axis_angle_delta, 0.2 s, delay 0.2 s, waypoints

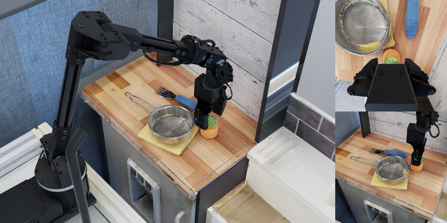R 333 -48 55, 0 0 -100, 98 20 0, 48. Camera -184 -559 816, 43 55 -72, 78 -62 0

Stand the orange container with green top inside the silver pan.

position: 0.0 0.1 -1.4; rotation: 0.21 0.76 -0.62 0.4; gripper: 4.2
